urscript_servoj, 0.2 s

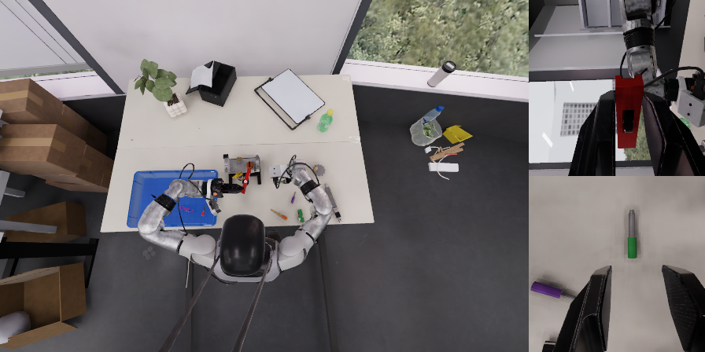R joints -73 -52 62 16 6 28 80, 324 -137 56, -1 20 -98, 100 9 1, 35. L joints -72 88 -61 -14 3 -57 8, 213 32 280, 5 -100 1, 1 -1 -100, 18. Camera 19 -43 1053, 30 0 -95, 3 -100 1
servoj([-1.2791, -0.9078, 1.0838, 0.2824, 0.0990, 0.4882, 1.3894]) # right
rq_move(147) # right
servoj([-1.2485, 1.5278, -1.0565, -0.2383, 0.0480, -0.9950, 0.1483]) # left
rq_move(201) # left

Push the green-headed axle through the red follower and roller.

servoj([-1.2784, -0.9120, 1.0833, 0.2948, 0.1007, 0.4789, 1.3913]) # right
rq_move(144) # right
rq_move(245) # left
